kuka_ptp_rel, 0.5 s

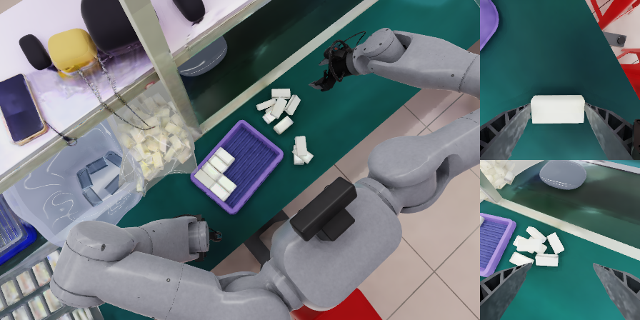R joints -43 17 15 -114 77 26 15, 347 -393 191, 49 22 -84, 39 -92 -1, 82. L joints -18 -60 84 -126 -29 24 -3, 193 235 22, 0 0 -100, -82 57 0, 68. Camera 120 124 1089, 18 -15 -97, -64 -77 0

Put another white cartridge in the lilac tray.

L: PTP_REL {A1 -9.96, A2 0.06, A3 0.81, A4 -6.08, A5 -1.71, A6 -0.78, A7 -4.05}
L: GRIP(57.7)
